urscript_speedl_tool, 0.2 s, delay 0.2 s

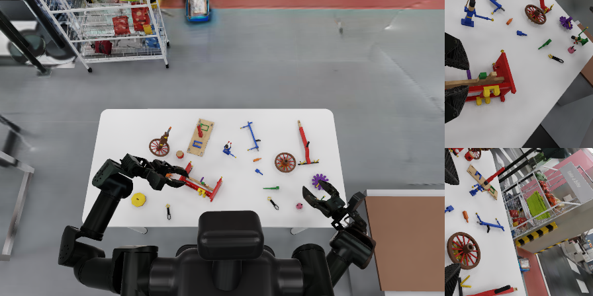R 341 1183 329, -53 24 81, 80 46 38, 94. L -168 1194 339, 68 74 -1, -48 43 -76, 22. Camera 1346, -1 93 37, 100 1 0

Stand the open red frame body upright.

speedl(in_tool([0.000, 0.000, 0.000, 0.00, 0.00, 0.00]), a=5) # right
rq_move(0) # right
speedl(in_tool([0.027, -0.060, 0.043, -0.44, 0.02, 0.51]), a=5) # left
rq_move(196) # left
